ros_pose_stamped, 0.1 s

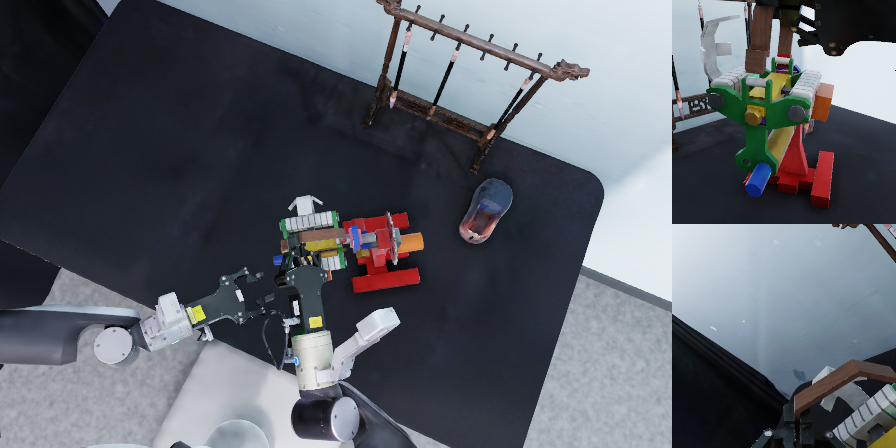R 425 27 300, 79 61 7, 45 -50 -74, 4. L 345 72 122, 78 -58 -23, -59 -81 2, 37. Camera 321 -96 1029, 21 11 -97, 48 -88 0
right_pose: {position: {x: 0.4252, y: 0.0268, z: 0.2997}, orientation: {x: -0.679, y: 0.064, z: -0.536, w: 0.498}}
right_gripper: {position: 0.0036}
left_pose: {position: {x: 0.3453, y: 0.0725, z: 0.1215}, orientation: {x: 0.748, y: -0.240, z: 0.586, w: 0.198}}
left_gripper: {position: 0.0366}

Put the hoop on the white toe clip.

right_pose: {position: {x: 0.4230, y: 0.0291, z: 0.3006}, orientation: {x: -0.678, y: 0.064, z: -0.535, w: 0.500}}
right_gripper: {position: 0.0000}
left_pose: {position: {x: 0.3451, y: 0.0725, z: 0.1214}, orientation: {x: 0.748, y: -0.239, z: 0.587, w: 0.198}}
left_gripper: {position: 0.0380}
